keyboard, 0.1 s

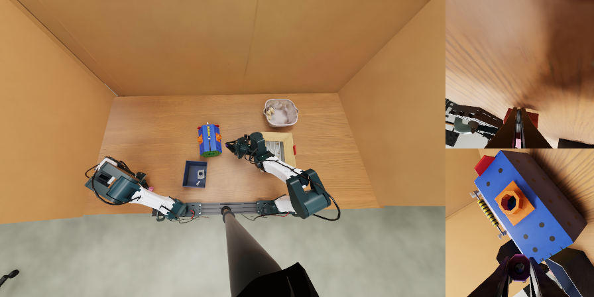R 29 768 306, -83 41 37, 14 81 -57, 19. L -418 875 86, 42 84 -35, 36 20 91, 4. Camera 896, 0 94 35, 100 0 0

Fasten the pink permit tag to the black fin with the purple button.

R> a6 f2 s2 x19 L> x4
